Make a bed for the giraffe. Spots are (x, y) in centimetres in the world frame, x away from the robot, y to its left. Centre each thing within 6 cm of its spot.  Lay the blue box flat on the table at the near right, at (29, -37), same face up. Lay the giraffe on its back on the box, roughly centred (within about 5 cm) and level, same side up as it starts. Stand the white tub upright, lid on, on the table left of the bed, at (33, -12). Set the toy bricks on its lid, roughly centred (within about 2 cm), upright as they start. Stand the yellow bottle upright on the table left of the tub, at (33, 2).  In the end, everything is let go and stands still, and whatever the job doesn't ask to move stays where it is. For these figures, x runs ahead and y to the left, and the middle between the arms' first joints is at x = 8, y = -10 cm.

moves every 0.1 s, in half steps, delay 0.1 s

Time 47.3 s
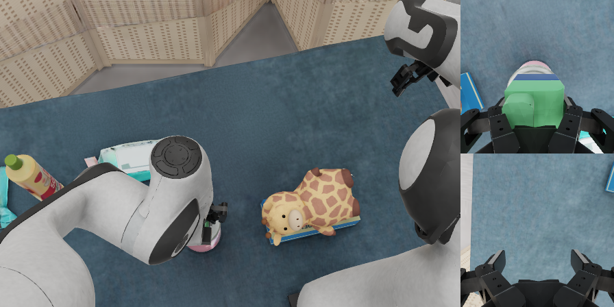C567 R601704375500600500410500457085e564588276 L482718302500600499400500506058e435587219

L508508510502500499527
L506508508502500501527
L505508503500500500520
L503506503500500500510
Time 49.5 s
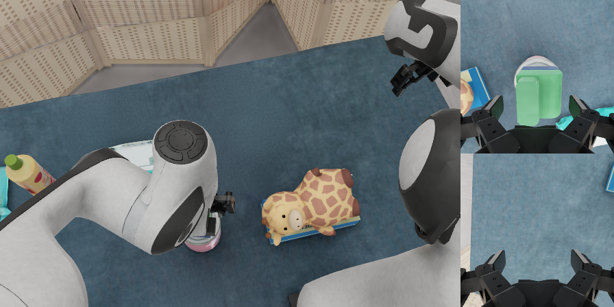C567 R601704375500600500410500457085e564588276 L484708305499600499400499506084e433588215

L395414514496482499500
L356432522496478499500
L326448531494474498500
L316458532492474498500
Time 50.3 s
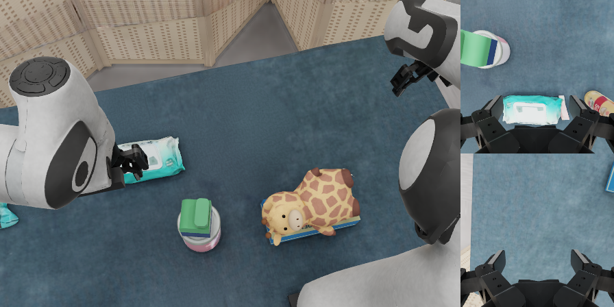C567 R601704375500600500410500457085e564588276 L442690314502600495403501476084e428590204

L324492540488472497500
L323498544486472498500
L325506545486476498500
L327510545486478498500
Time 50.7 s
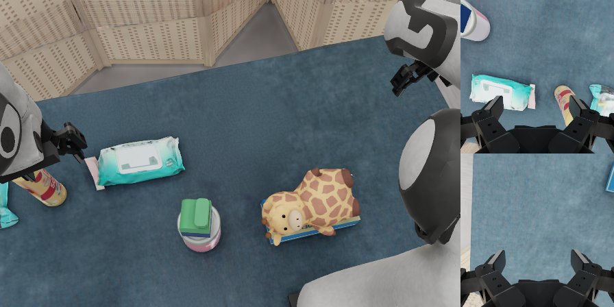C567 R601704375500600500410500457085e564588276 L416688320505600493409502458084e429589211

L355518538488486499500
L384524531490492497500
L434520522492498498500
L469512515495502497500
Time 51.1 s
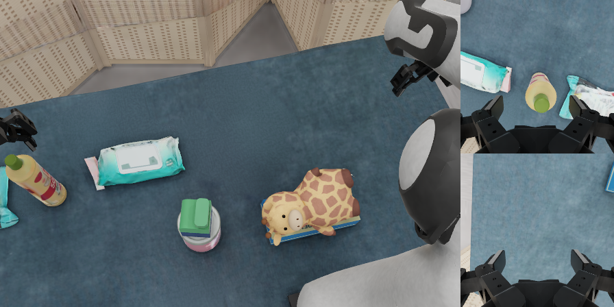C567 R601704375500600500410500457085e564588276 L394690325505599490415499448084e428587224

L494504509497504495500
L501498504500506494500
L504496501500506494500
L504494499500506494500
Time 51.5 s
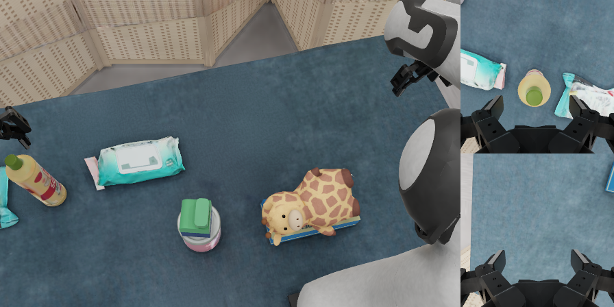C567 R601704375500600500410500457085e564588276 L391692326505599488415498447084e428587229

L503496497500504494500
hold
hold
hold
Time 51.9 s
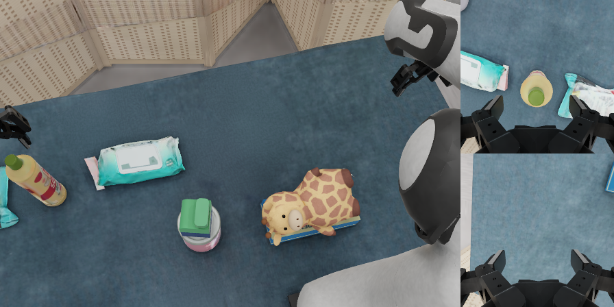C567 R601704375500600500410500457085e564588276 L391691326507599488414500449084e428587229

hold
hold
L500524500
L498548499
L498570501
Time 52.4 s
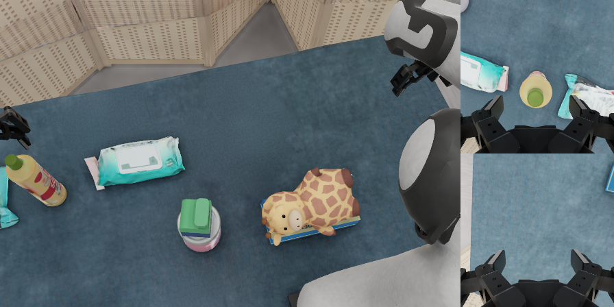C567 R601704375500600500410500457085e564588276 L391692326508599487414500449084e428587229

L499584502
L499588502
L501584502
L499570502
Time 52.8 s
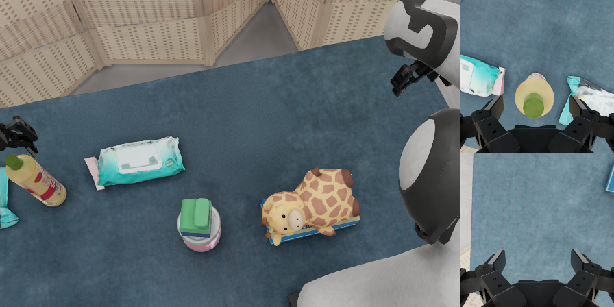C567 R601704375500600500410500457085e564588276 L391702326508599486414500449084e427588235

L499558502
L499538502505500503500
L501522502505500503500
L501512502506500502500
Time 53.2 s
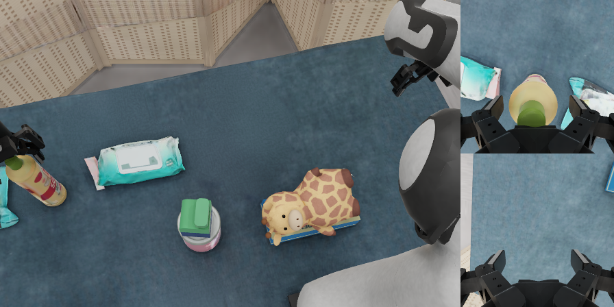C567 R601704375500600500410500457085e564588276 L391710326508599485414499449084e427588239

L503506503508500502500
L503506503508500502460
L503506503506500502460
L504506499504500501460
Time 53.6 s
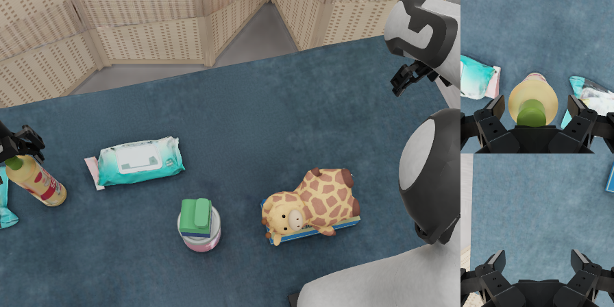C567 R601704375500600500410500457085e564588276 L391711326507599486414499449071e427588240

L504502499504500501460
L504500499502500501460
L503500497502500501460
L503502497502500501460
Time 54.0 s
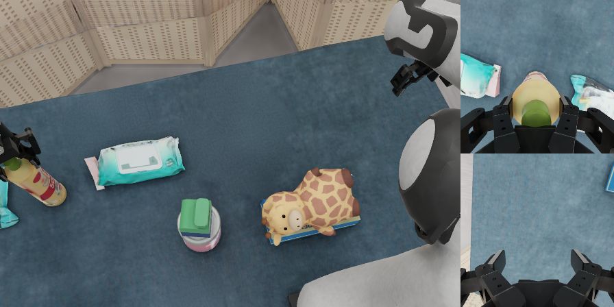C567 R601704375500600500410500457085e564588276 L391711326507599488414500449051e427588239

L503502497500500500460
L503502497500500500460
L502502499
L502502499
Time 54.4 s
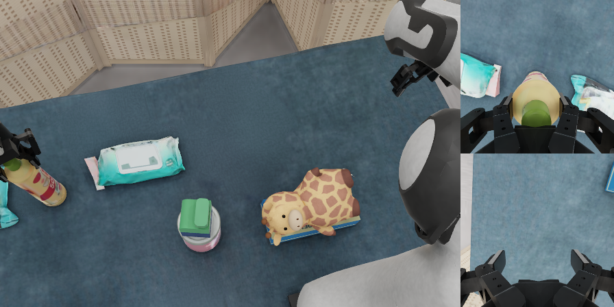C567 R601704375500600500410500457085e564588276 L391711326507599488414500449051e427588238

hold
hold
hold
L502502499
hold
L502502499
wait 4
L505480497
L507458496
L534448480
L561440466
L588436449
L606438437
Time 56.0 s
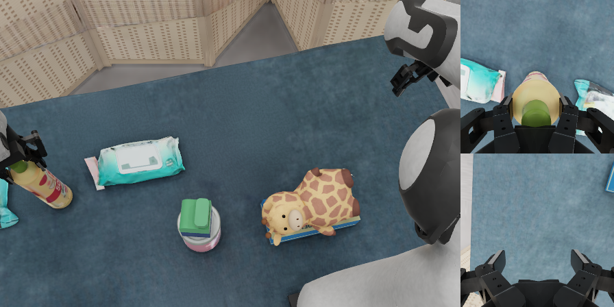C567 R601704375500600500410500457085e564588276 L396709324508599488414501450051e428588234

L614442429
L616448423
L614452423
L611456424
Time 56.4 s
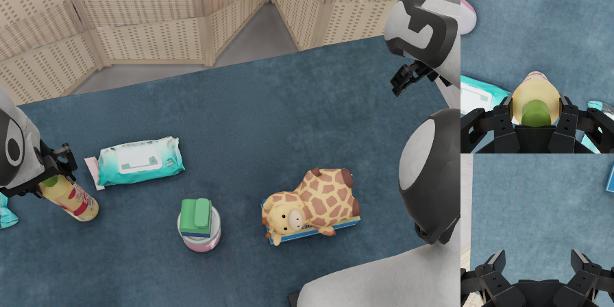C567 R601704375500600500410500457085e564588276 L415706315509599487413501450051e430587220

L611458426503496505490
L612460428503496503490
L614464431503496503490
L617466432504494501490
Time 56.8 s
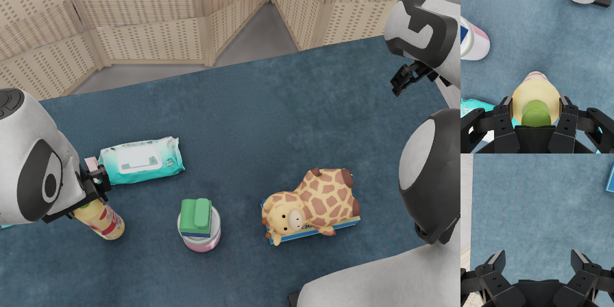C567 R601704375500600500410500457085e564588276 L432706304507599487413499451051e430590205

L600472442502494501490
L583478452502494499490
L551476472502494499490
L525472490502494499490
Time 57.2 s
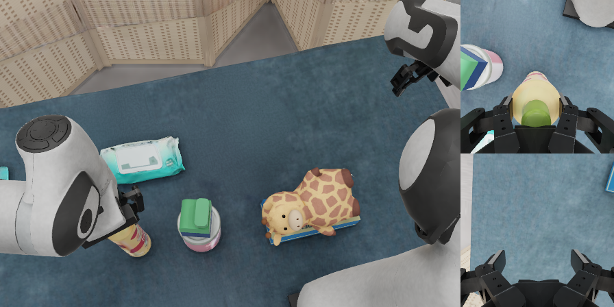C567 R601704375500600500410500457085e564588276 L447707295507599487413499452051e429593196

L510468503502494501490
L506466510502494501490
L506466510502494501490
L506468510502494501490
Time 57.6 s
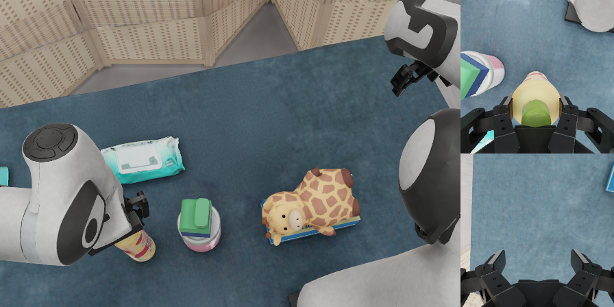C567 R601704375500600500410500457085e564588276 L449707293507599487413500451051e428594193

L504468509
L504474507
L503484505
L501494502
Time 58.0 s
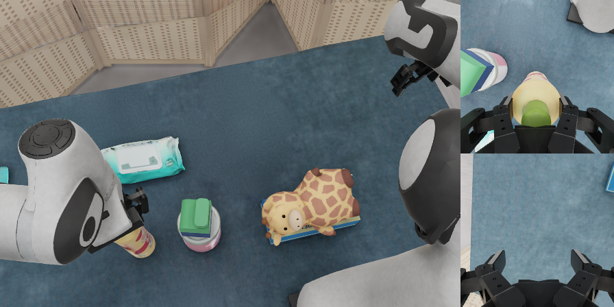C567 R601704375500600500410500457085e564588276 L449703294507599489414500449051e428595192

hold
L501504498
L500504500
L500504500
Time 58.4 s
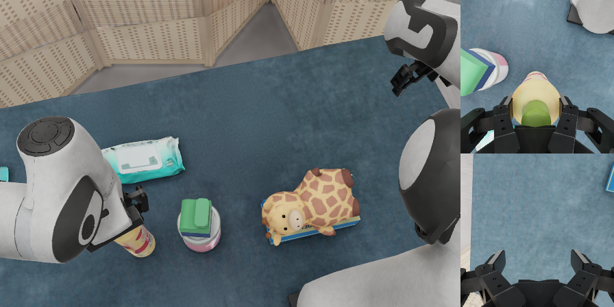C567 R601704375500600500410500457085e564588276 L449702294507599488414500449051e428595192

L502526501
L502548501
L501556502
L503558505
L503544505
L502528507
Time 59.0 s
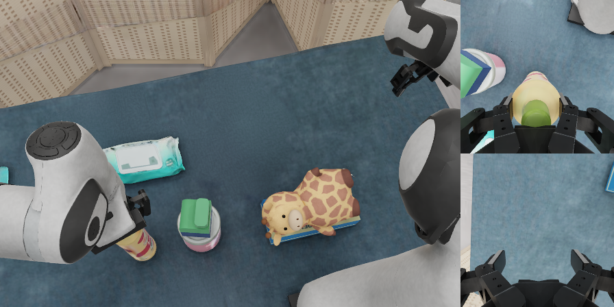C567 R601704375500600500410500457085e564588276 L450708294507599487414499449051e429593195

L500518506
L500512506
L500510506504500499534
L500510506504500499534
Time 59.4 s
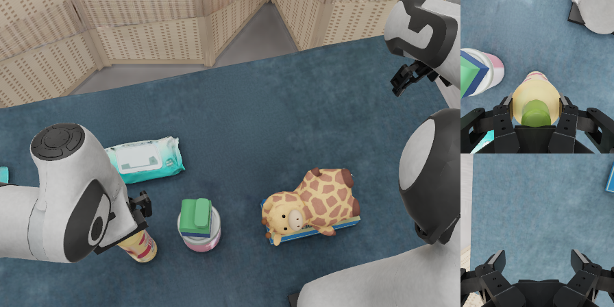C567 R601704375500600500410500457085e564588276 L450709294506599486414498449051e429592197

L501510504504500499534
L500508500502502499526
L499510496500502500516
L498510493498502499507
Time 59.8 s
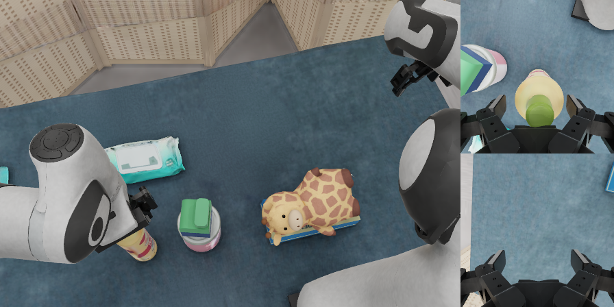C567 R601704375500600500410500457085e564588276 L450709295507599489414500448081e429592197

L498510493
L499508496
L499504498
hold
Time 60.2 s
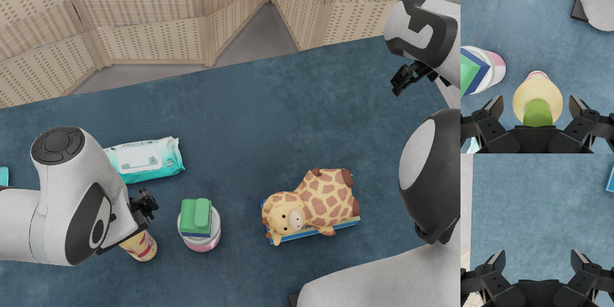C567 R601704375500600500410500457085e564588276 L450710294507599488414500449084e429592197

hold
hold
hold
hold
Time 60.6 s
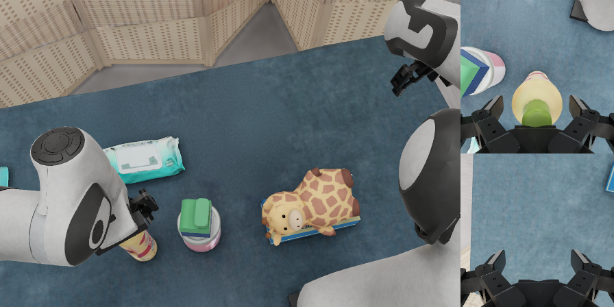C567 R601704375500600500410500457085e564588276 L450711294507599488414500449084e429592197

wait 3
L499470502
L499442502
L500410500
L499384496
